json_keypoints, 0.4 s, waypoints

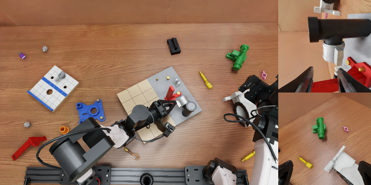R 286 -384 260, 74 -35 -58, -53 -83 -18, 94. L 264 -99 123, 48 -85 -22, -9 20 -98, 35. Camera 25 33 888, 36 0 -93, 0 -100 0
{"right": {"points": [198.1, -342.4, 329.9, 316.7, -337.2, 270.4, 256.0, -430.9, 249.6]}, "left": {"points": [206.2, 3.5, 149.2, 261.3, -93.1, 96.5, 266.2, -104.0, 149.8]}}

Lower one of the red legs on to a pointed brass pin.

{"right": {"points": [198.1, -342.4, 330.1, 316.6, -337.1, 270.5, 255.9, -430.9, 249.7]}, "left": {"points": [202.8, 1.8, 138.8, 255.5, -94.6, 83.2, 261.6, -106.4, 136.9]}}
